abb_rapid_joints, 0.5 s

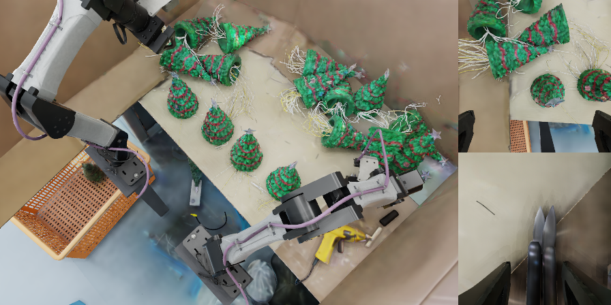R joints -24 130 92 -46 -19 -59, 430 -346 16, 23 25 -94, 59 -80 -6, 39. L joints 13 74 90 -80 5 12, 270 258 312, 46 1 -89, 0 -100 -2, 90. Camera -13 -274 989, 25 26 -93, 71 -70 0
T_ROB_R: MoveAbsJ [-24.3,130.2,92.5,-45.7,-18.7,-59.3], vmax, fine, tool0;
T_ROB_R: g_MoveTo 38.9;
T_ROB_L: MoveAbsJ [13.4,73.7,90.2,-79.7,5.3,12.3], vmax, fine, tool0;
T_ROB_L: g_MoveTo 89.6;

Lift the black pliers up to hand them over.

T_ROB_R: MoveAbsJ [-24.3,130.3,92.5,-45.1,-18.9,-59.1], vmax, fine, tool0;
T_ROB_R: g_MoveTo 0.0;
